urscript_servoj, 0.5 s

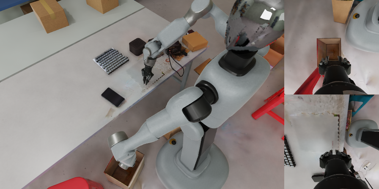R joints 31 81 -101 83 -109 36 26, 463 26 25, -1 17 -98, -100 -2 1, 16. L joints 37 -35 86 -64 -36 0 -2, 206 426 -333, 17 -12 -98, -94 -33 -12, 49. Camera -152 625 1105, 42 -39 -82, -68 -74 0
servoj([0.5378, 1.4098, -1.7568, 1.4524, -1.9039, 0.6291, 0.4621]) # right
rq_move(214) # right
servoj([0.6494, -0.6105, 1.5069, -1.1127, -0.6364, -0.0033, -0.0383]) # left
rq_move(133) # left

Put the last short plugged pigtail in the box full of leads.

servoj([0.5384, 1.4138, -1.7617, 1.4487, -1.9053, 0.6307, 0.4580]) # right
rq_move(213) # right
rq_move(131) # left
